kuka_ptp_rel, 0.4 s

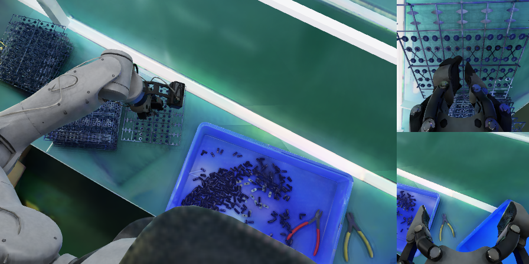R joints -76 -46 122 -105 -22 -28 79, 461 -441 299, 75 33 -57, 39 -92 -2, 121. L joints 59 -35 -53 -97 38 -41 -67, 383 303 52, 10 -22 -97, -91 -40 -1, 4. Camera 181 38 977, 22 12 -97, 49 -87 0

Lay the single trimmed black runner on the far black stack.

L: PTP_REL {A1 -1.77, A2 2.61, A3 -1.06, A4 -3.48, A5 -5.71, A6 1.05, A7 -4.21}
L: GRIP(0.0)
